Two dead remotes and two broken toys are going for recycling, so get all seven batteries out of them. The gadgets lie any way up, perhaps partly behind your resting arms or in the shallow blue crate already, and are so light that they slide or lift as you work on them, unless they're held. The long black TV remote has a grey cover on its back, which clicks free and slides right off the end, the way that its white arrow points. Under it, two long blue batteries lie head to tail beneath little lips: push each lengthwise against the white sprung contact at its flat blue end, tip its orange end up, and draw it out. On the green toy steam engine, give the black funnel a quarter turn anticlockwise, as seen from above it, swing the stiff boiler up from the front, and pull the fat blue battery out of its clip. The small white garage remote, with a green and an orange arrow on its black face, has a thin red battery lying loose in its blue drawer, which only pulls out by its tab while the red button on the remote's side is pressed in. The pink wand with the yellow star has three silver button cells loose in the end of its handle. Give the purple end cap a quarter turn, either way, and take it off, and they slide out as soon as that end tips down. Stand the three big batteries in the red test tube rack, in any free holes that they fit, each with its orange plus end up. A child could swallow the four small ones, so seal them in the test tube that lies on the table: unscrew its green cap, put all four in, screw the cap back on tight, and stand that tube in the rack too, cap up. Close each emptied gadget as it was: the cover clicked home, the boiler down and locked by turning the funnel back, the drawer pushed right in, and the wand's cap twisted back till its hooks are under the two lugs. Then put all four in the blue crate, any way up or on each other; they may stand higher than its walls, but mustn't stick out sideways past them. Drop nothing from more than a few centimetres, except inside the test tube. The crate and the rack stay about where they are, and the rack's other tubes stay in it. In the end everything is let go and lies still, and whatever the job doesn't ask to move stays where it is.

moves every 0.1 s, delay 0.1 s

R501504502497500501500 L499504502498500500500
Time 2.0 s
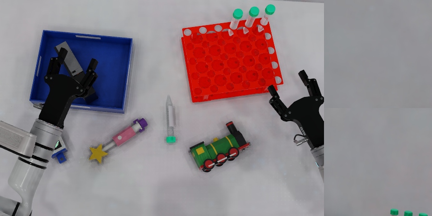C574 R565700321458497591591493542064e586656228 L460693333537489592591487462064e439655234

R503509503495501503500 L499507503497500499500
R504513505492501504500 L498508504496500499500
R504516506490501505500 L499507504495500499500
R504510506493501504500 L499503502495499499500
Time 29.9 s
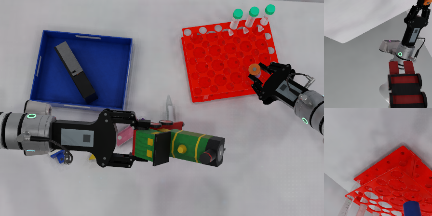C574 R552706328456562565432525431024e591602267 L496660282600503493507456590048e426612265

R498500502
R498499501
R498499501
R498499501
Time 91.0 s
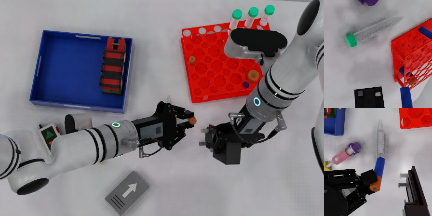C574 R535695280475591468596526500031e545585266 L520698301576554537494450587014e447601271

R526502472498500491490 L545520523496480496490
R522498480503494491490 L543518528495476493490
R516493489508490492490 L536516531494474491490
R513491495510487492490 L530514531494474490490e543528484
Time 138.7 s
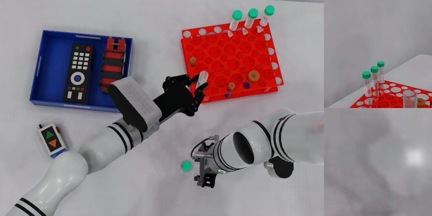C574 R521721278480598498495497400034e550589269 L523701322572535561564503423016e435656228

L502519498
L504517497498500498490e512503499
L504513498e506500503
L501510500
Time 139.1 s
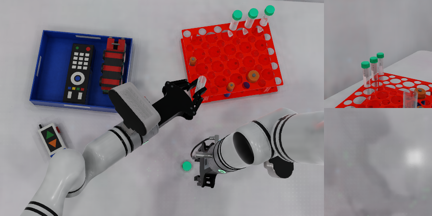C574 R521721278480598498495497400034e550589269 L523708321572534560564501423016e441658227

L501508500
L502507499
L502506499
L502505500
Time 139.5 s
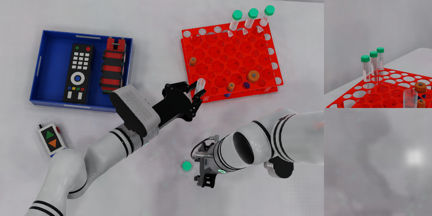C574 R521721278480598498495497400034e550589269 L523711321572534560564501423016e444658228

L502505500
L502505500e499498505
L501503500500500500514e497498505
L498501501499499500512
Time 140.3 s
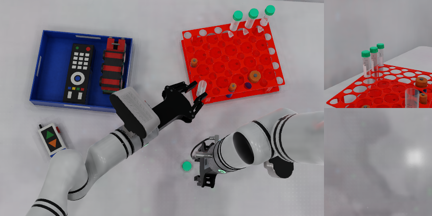C574 R521721278480598498495497400034e550589269 L523713321572534560564500423026e444658229

hold
hold
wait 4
L497497497
L494495495
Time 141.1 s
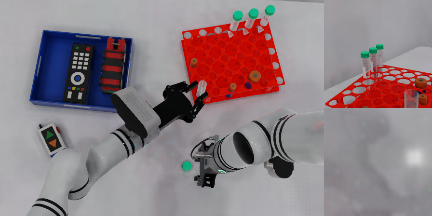C574 R521721278480598498495497400034e550589269 L524712321573534560563499423026e442658228

L483491489
L475486484
L472495483507515517515
L473506484514530532515
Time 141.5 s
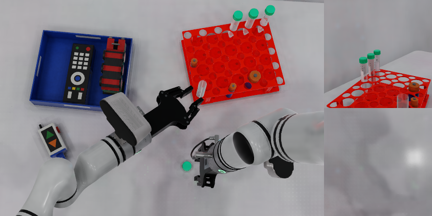C574 R521721278480598498495497400034e550589269 L518709313575538554556505418031e432654229

L471507492521538536510
L472508493523541532500e482460547
L474511492523541528500
L475510492523541525500
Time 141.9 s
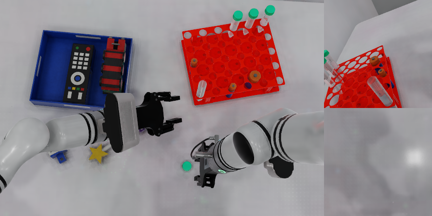C574 R521721278480598498495497400034e550589269 L508713309575560526492547412041e422641245

L476509492523542524500
L476508493523543522500
L476507493523544521500
L476506493522544521500
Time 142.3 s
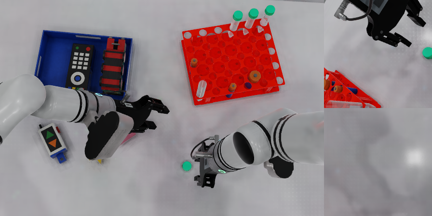C574 R521721278480598498495497400034e550589269 L498717305563578505431559458041e426631256

L477504494521545520500
L477502495520545520500
L478500495518546521500
L480498496517547522500
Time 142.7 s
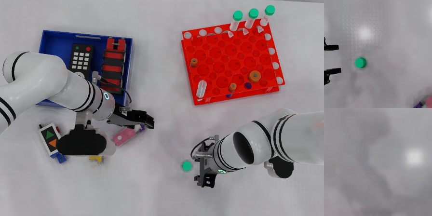C574 R521721278480598498495497400034e550589269 L489719301537593496412537529041e432623263

L484497498513545523500
L486496499509542523500
L494496500505530517500e531493508
L497498500503519511500e523499503
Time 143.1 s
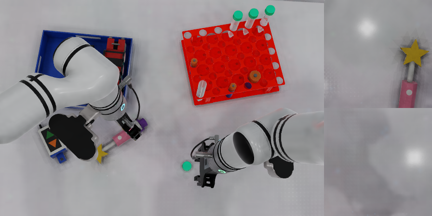C574 R521721278480598498495497400034e550589269 L483717301506600497436506577041e441616268

L498500499501509506500
L499500500500503502500
hold
hold
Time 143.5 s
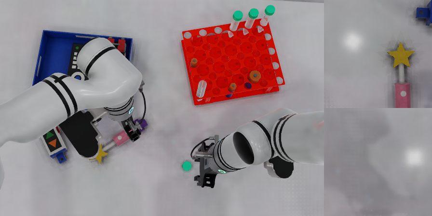C574 R521721278480598498495497400034e550589269 L483717301501600498443503582041e446616269

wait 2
L500504499
L500507499
L500516500
L500521501
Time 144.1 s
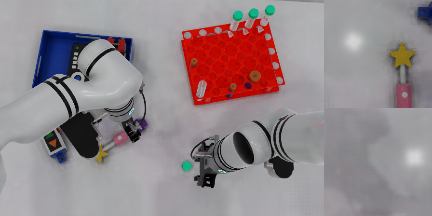C574 R521721278480598498495497400034e550589269 L483720301501600498443503582041e447618268

L501517499
L501514499
L500513500
L500512500
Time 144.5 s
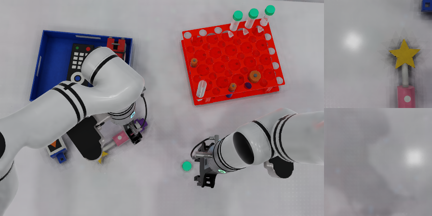C574 R521721278480598498495497400034e550589269 L483726300501600497442503582041e450621267

L500509500
L500508500
L500507500
L500507500
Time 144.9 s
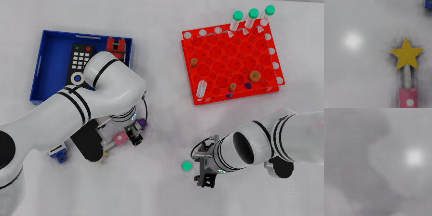C574 R521721278480598498495497400034e550589269 L483729300501600497442503582041e452623266

L499507500
L499506500
L499504500501500500460
L499502501501500500460
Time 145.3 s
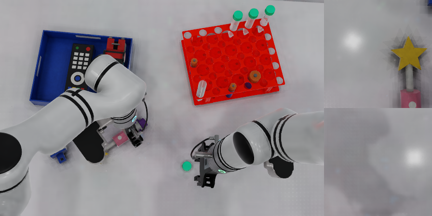C574 R521721278480598498495497400034e550589269 L484732300501600498442503582029e452624266

L499500501501500500472
L499500502500500500477
L499500502500500500477
L500500501500499500477
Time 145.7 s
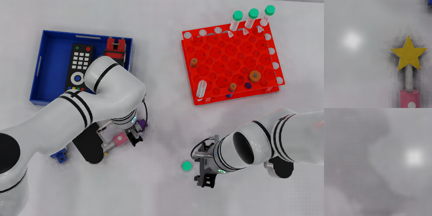C574 R521721278480598498495497400034e550589269 L483732300502600498442503582024e452625266

hold
hold
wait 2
L500496500
L500492500
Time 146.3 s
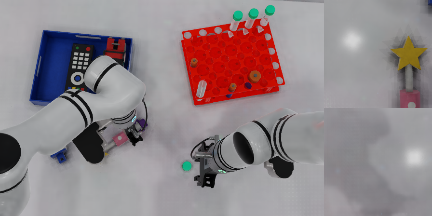C574 R521721278480598498495497400034e550589269 L484731300502600498442503581024e451624266

L499483501
L498475501
R504481508495508505507 L504476505512518500490
R507461515491516510507 L510480509523536500490
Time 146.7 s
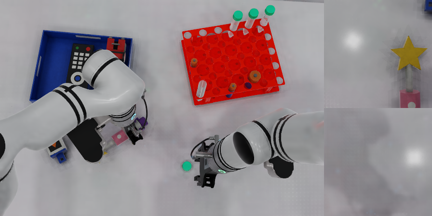C574 R521719277478597495493493400036e555587269 L484724301501600504450497586024e446619267

R507454525492520510505 L514482507526543501490
R504456523493518509500 L515481509527542502490
R499458522495515507500 L519481506527542504490
R497460521496514506500 L520481504528541506490
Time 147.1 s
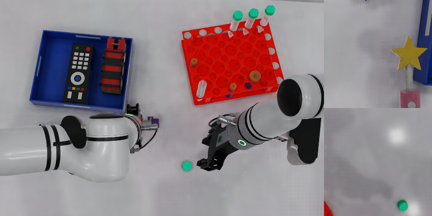C574 R523701286464593492470481407041e569579269 L491717303511592538509461592024e437615268

R491461520497512505500 L521480502529540508490
R490463520498511503500 L520480501530538510490
R486466520500509502500 L521478498532536511490
R485469518501508501500 L521477496534534511490
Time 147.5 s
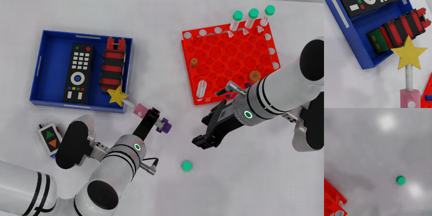C574 R518687293459591496456476413041e571572266 L499708305529571564558434547024e435619266

R483473517502507500500 L519474495537531512490
R481476516502506500500 L517472494539528512490
R479483514503505499500 L514471493538521510490
R480489511504504499500 L512471493536516509490
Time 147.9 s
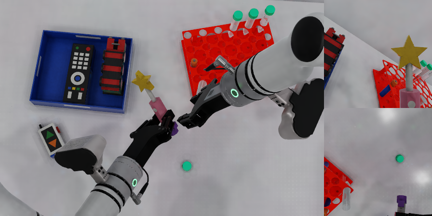C574 R511677300459591502448478418041e566567263 L505697303548538579577439482024e437628262

R484494507503502499500 L509479493525510506490
R490498504 L506487495516505503490
R496500501 L502494498508501501490
L501498499
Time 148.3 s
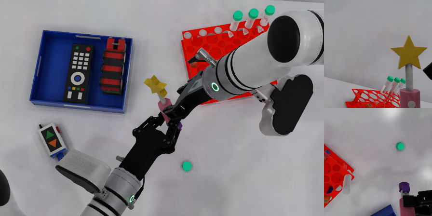C574 R507676302459591505446481418041e562565262 L507691301554519582578452460024e440635259

hold
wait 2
R499502500
R498505500
R496512501
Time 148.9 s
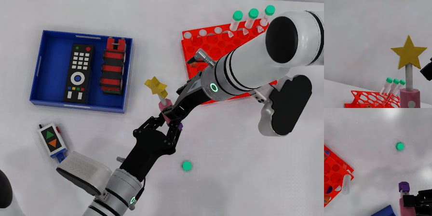C574 R506676302460591505446481418041e561566263 L507691301553519582578452460024e440636258

R495516501500501500500
R495513500
R495510500
R496509501
